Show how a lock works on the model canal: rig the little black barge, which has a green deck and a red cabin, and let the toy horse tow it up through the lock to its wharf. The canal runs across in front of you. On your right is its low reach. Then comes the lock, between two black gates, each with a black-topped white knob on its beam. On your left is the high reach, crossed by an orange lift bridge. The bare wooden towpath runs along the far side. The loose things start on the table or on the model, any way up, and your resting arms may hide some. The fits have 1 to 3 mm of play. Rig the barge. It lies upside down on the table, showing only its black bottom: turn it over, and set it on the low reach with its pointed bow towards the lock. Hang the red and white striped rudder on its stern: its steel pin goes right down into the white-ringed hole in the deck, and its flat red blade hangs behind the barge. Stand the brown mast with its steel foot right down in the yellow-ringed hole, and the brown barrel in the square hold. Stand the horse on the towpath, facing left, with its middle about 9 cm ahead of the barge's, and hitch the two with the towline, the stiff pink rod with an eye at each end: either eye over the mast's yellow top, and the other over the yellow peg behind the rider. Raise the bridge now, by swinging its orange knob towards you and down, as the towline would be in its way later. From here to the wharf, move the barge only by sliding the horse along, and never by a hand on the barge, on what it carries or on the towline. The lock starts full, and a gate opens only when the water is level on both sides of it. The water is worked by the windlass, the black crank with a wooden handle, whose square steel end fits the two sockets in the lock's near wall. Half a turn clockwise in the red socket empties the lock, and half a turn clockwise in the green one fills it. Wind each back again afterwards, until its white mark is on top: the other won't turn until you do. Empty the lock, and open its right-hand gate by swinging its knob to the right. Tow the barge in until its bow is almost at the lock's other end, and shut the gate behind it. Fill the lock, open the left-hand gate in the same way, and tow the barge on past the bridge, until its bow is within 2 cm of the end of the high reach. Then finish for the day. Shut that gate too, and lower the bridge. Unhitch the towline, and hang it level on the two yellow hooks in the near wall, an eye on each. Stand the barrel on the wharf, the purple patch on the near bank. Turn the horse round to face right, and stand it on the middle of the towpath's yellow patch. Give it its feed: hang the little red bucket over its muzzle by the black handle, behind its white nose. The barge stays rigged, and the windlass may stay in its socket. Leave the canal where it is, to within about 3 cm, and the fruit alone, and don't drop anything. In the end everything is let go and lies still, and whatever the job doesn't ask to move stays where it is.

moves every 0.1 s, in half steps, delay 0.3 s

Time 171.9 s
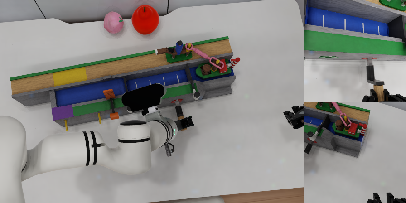C576 R586691296482594530585500552019e637590238 L521714293534590527589460521017e444619262

L511500484e500516492
L512500478
L512498478
L510496492
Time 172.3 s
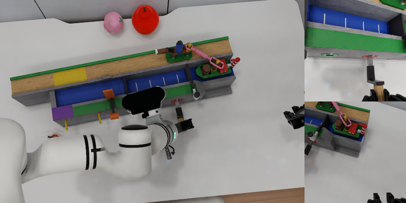C576 R586691296482594530585500552019e637590238 L522714292534590527589460521017e444621261

L509496498
L508496500
L508496502
L508496502
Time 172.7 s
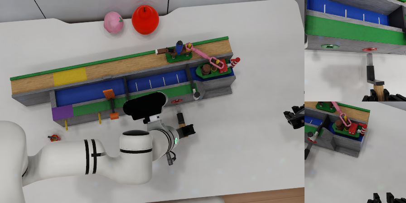C576 R586691296482594530585500552019e637590238 L522714288534590526589460521016e444622260

L508496502
L508498502
L506498501
hold
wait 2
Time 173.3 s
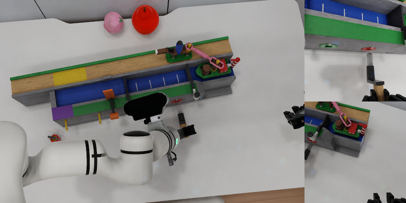C576 R586691296482594530585500552019e636591239 L523714288535590526589460521016e443622260

R470500506502492502509 L490496488
R441500511505486505509 L481494474502500502490
R424500514507482507506 L470496466
R448502506501488506500 L479498480
R447502508503488505500 L469498480
R440502513505486505500 L456494473499500504490
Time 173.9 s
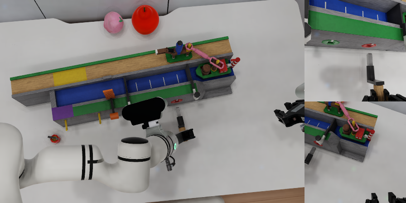C576 R579691298479593531582500557027e636593241 L521713285535590527589460520016e442622259

R422502511505482507500 L445494467
R449502509503488505500 L463494483
R449502509503488505500 L457494481499498504490
R438502513505486505500 L448490476e456500473
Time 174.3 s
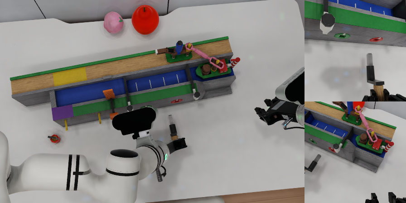C576 R566691301471591531575502566027e633600247 L514711278534590526590461519016e435622257

R424500514507484507500 L436492471499498506490e448500465
R452502507503488505500 L454498483
R452502507504488503500 L454496485
R438504513505488505500 L440490482499500504490
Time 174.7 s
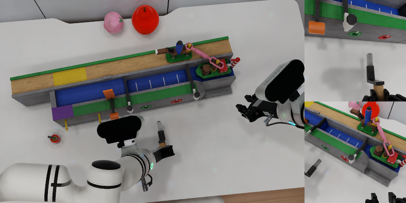C576 R554691303465588531568502573027e629605252 L505709273532591526591463519016e428621253

R426502514507484507500 L428492480499498506490
R436508514507486505500 L427492486e445474459
R442512513505490505500 L423494487499498504490
R449514509503490505500e471516525 L424496491499496506490
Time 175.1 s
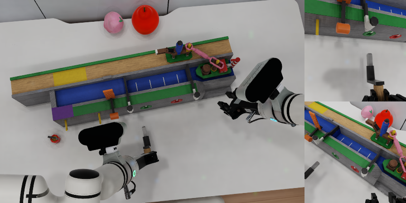C576 R544691305460586531562501578027e625610257 L497708270530592526591465520016e420618249

R462516509502494502500e476512520 L426492494497498506490
R473520511 L423490495497498506490
R478522510502498500500 L423492499499498506490e460456456
R484522507 L425488496e464454452
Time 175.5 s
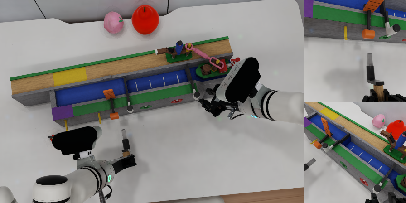C576 R533694307455584530556500583027e620614261 L483706268528593526592467520016e410611241

R487522506 L426486494497496504490
R489520506 L427486496499496506490
R491512504 L455492499
R496504501500500500486 L462492499
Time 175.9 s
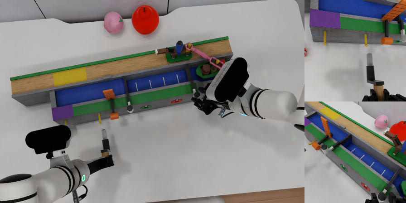C576 R530698309455584531556500583027e616618263 L470703268526593525593469519016e403601234

R498500500500500500486 L466490497498498502490
R500500500500500500491 L461492501
L471492503e493484482
L477492502500500502490e493490482
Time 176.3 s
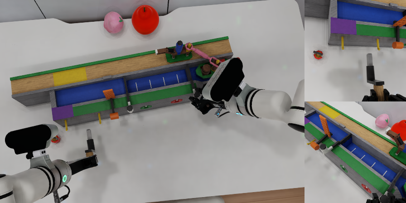C576 R528700310454584531556500583019e615619264 L461701267524594525594471520017e400593230

L479498494
L482498497
L482496499
L482496499500498502490
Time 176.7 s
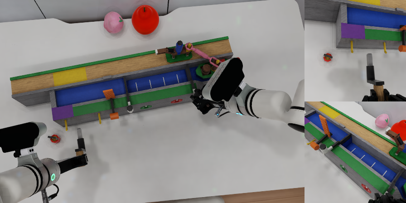C576 R528700310455584531556500583015e615619264 L456699268523594524594472520017e399588227

L484496499
L492498498
L496500497
hold
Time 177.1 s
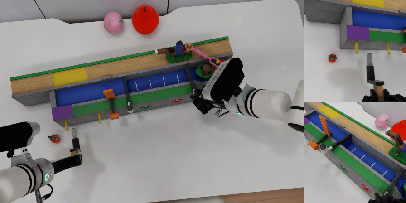C576 R528700310455584531556500583015e615619264 L453699268522594525594473520017e399586226

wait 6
R506500501
R513500505
R519500508
R522502510
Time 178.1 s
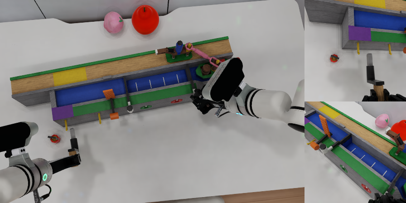C576 R528700310454584531555500583015e615619264 L452698268522594525594473521017e399585225

R522502512
R522502514
R523502519
R522502521
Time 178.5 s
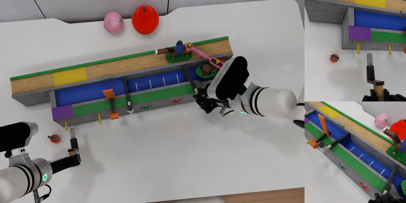C576 R531700311454583530555500584015e616618263 L452698268522594525594473521017e399585225

R521502520
R517500520
R515500519
R512500521
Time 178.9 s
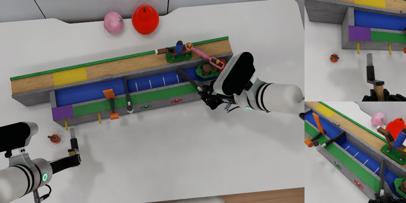C576 R534700313454583530555500583015e618616263 L452698268522594525594473521017e399585225

R510500520
R510500520
R508500522
R506500522
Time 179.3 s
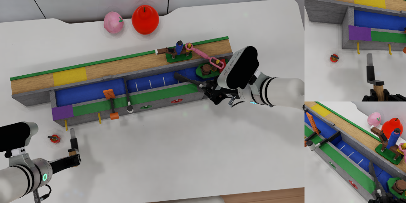C576 R537700317454584530555500583015e618615263 L452698268522594525594473521017e399585225

R503500515
R502500513
R501500515
R502500513
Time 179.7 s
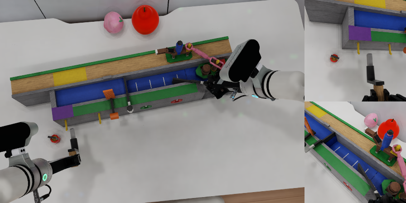C576 R537700320454584531555500583015e617614264 L452698268522594525594473521017e399585225

R500500512
R499500516
R499500514
R501500506
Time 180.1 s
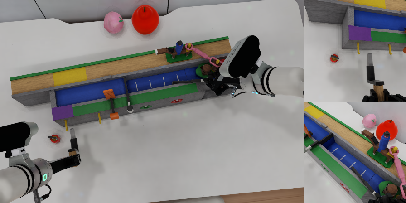C576 R538700322454584531555500583015e616614265 L452698268522594525594473521017e399585225

hold
hold
hold
R500500502500500500513
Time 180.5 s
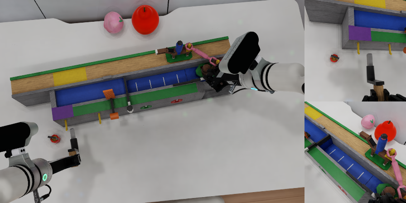C576 R537700324454583531555500583015e615614266 L452698268522594525594473521017e399585225

R500500502500500500513
R500500502500500500509
hold
hold
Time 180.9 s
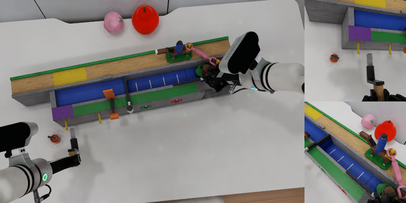C576 R537700324454584531555500583026e615614266 L452698268522594525594473521016e399585225

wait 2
R507486495
R514472491
R516466491
R514468492
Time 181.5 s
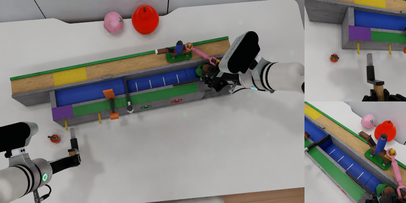C576 R538699324454584530555500583027e616613266 L452698268522594525594473521016e399585225

R497464506503500505500
R482462517506500509500
R461458533509502514500
R449456541509502516500
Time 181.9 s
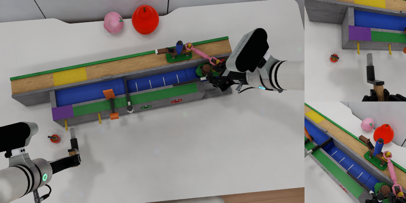C576 R539692323453583531555500583027e618610265 L452698268522594525594473521016e399585225

R452464538509500514500
R466478526506500509500
R479488516503500505500
R481488515503502505500
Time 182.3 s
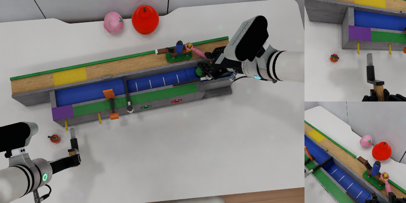C576 R531684330446576536556500583027e617610266 L452698268522594525594473521016e399585225

R485490513
R488492510504500503500
R488492510
R488494508501500504500
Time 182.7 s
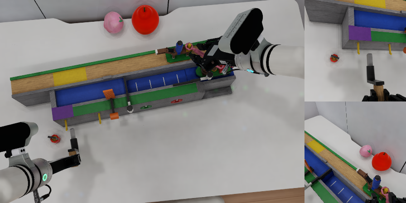C576 R527682333444573539557500582027e615611268 L452698268522594525594473521016e399585225

R490492510
R493494507502500502500
R495496503
hold
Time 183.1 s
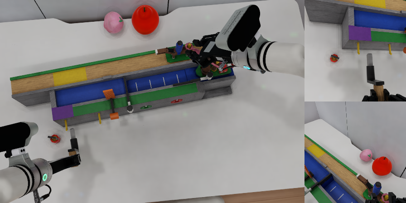C576 R525680335442571539556500583027e614612268 L452698268522594525594473521016e399585225

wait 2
R488514508
R479526514
R481526513
R484522509
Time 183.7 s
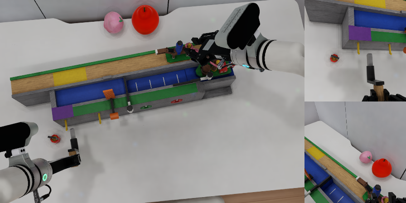C576 R523680336441570540556500583027e612613269 L452698268522594525594473521016e399585225

R486518509
R488518508
R491514506
R493510503
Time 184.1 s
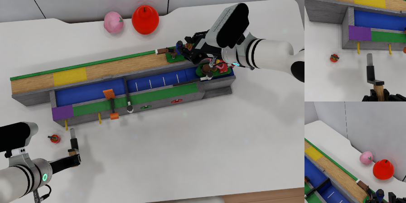C576 R519685339441571540556500583027e608616271 L452698268522594525594473521016e399585225

R493510505
R493512505
R493514505
R493510503
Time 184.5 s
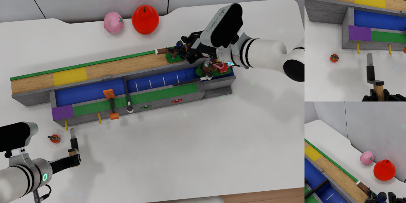C576 R518686340441570540556500583027e606617272 L452698268522594525594473521016e399585225

R498506502500502500473
R500502500500502500473
R500502498500500500484
R500502498500500500484
